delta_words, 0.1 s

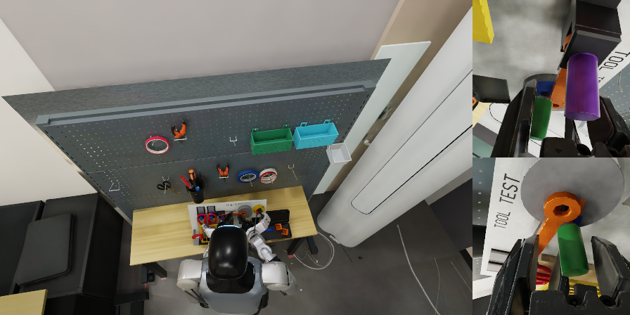R 26 1142 431, -41 48 77, 41 86 -31, 42. L -17 1140 441, 41 32 85, -6 -92 38, 40. Camera 1328, 0 82 57, 100 0 0

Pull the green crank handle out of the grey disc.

R left 1 cw 1 tipleft 1 open 1 L left 7 up 6 near 15 tipnear 1 cw 7 tipleft 7 open 1
